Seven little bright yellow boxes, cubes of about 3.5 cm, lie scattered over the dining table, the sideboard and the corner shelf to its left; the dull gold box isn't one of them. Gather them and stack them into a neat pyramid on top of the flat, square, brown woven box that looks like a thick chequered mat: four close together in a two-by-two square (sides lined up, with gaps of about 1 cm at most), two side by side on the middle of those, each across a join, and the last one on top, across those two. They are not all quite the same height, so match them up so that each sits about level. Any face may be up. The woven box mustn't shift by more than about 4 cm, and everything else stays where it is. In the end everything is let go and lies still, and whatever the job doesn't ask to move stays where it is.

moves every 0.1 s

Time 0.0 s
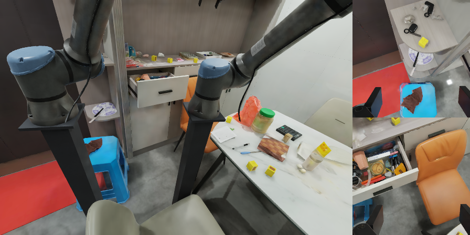C535 R534494498492588547598499519087 L352490461489586549597499523088

R496506510499498500500
R491512520497497499500
R484522535495494499490
R481526543494493499490
R477532554493490498481
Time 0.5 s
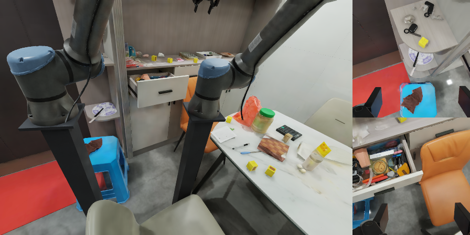C535 R529502511489591541596499527078 L352490461489586549597499523088

R475534558493490498491
R473536561493489497483
R474536561493490498492
R474536561492489497492
R474536561492490497500
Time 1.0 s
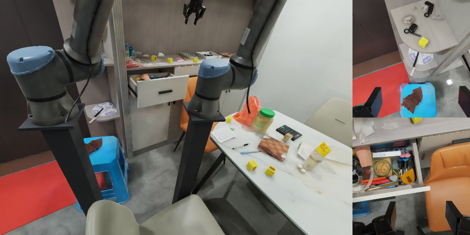C535 R517518539487595528591500542060 L352490461489586549597499523088

R474536561493489496500
R474537561493489496500
R474537561493489496500
R474537561493490496500
R474537561493490495500
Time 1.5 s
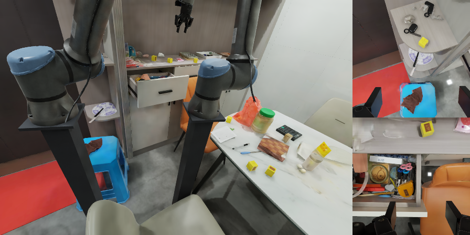C535 R506534566490598515582500557060 L352490461489586549597499523088

R474537560493489495500
R474538560493489495500
R474539560494489495500
R475541559494490495500
R475542558494489494500
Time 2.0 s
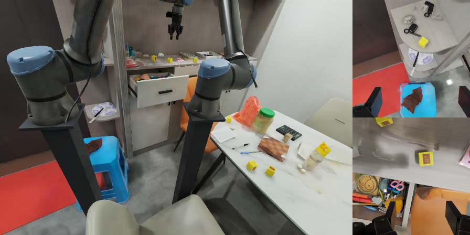C535 R494551594496600504572500570060 L352490461489586549597499523088

R479542550495492495500
R481541544497493496500
R488537527499497498500
R492532518
R497519506
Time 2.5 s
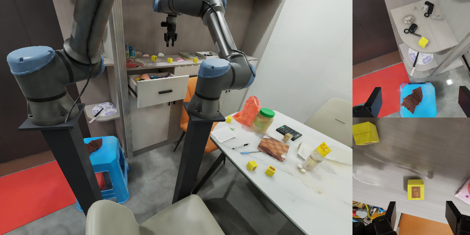C535 R488567608500600500566500575060 L352490461489586549597499523088

R499509503
hold
hold
hold
hold
R501508498
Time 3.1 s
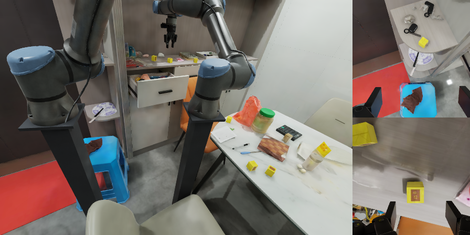C535 R488569609500600500566500575060 L352490461489586549597499523088

R503516496
R506529492
R507533491
R506539492
R504538495
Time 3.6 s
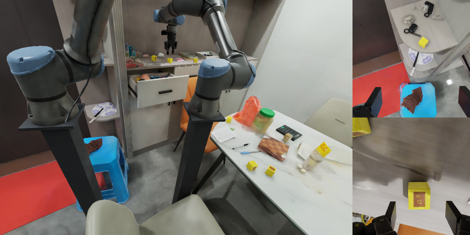C535 R490582606500600500566500575060 L352490461489586549597499523088

R502534498
R502532499
R501521500499499500486
R501514500499499500486
R501507499499500500460
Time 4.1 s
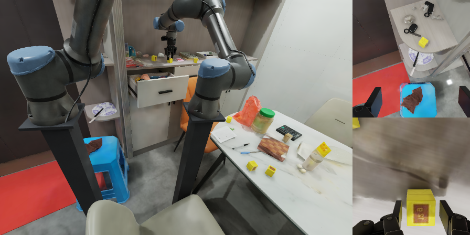C535 R491592605500600500566500575046 L352490461489586549597499523088

R500505499500500500460
R500504499500500500460
R500503499500500500471
R500502499500500500475
R500502499500500500475
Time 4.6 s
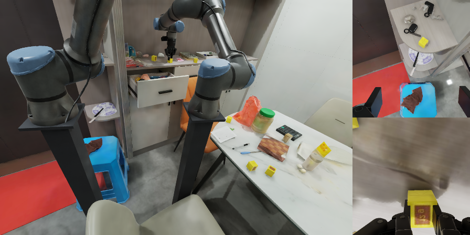C535 R491593605500600500566500575025 L352490461489586549597499523088

R500502499499500500475
hold
hold
R500502500
R500502500
R500489500
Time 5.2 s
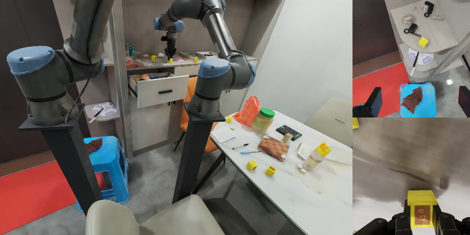C535 R490593605500600500566500575025 L352490461489586549597499523088

R501477499
R507459493500502500490
R513448488501503500490
R530453472501513500490
R542462460500521500490
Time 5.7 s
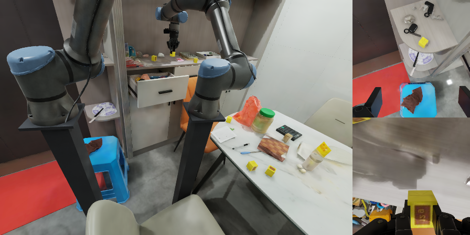C535 R497576599500600500573500569025 L352490461489586549597499523088

R553476450500527500490
R553482449500526500490
R554491447500526500490
R554493447500527500490
R555496447500527500490
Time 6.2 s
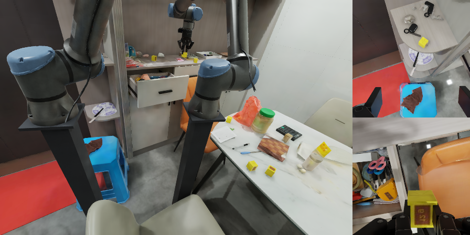C535 R521570575500600499594500533025 L352490461489586549597499523088

R555498448501527500490
R555498448501527500490
R555498448501527500490
R555498447500527500490
R555499447500526500490
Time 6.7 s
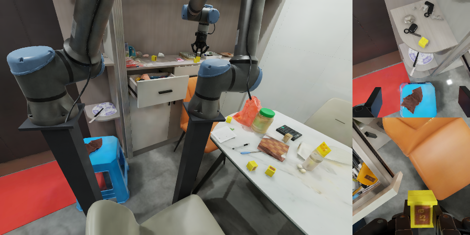C535 R546570550500600500600500491025 L352490461489586549597499523088

R555498447500526500490
R555498447500526500490
R555498447500527500490
R555499447500527500490
R555500447500527500490
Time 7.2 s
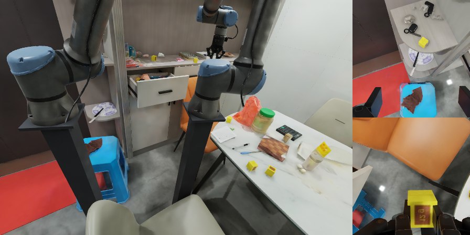C535 R571570526500600499587499451025 L352490461489586549597499523088

R554501447500527500490
R553504447500527500490
R553506446501527500490
R552510445501526500490
R551511444500526500490
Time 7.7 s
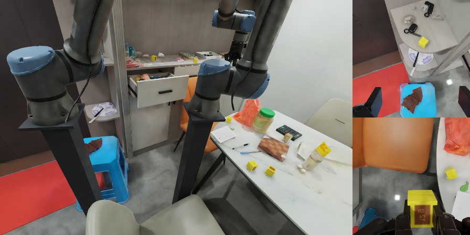C535 R595573501500600500560500420025 L352490461489586549597499523088

R549515444500526500490
R548517444500527500490
R546522444500527500490
R545524444500527500490
R544528444500527500490
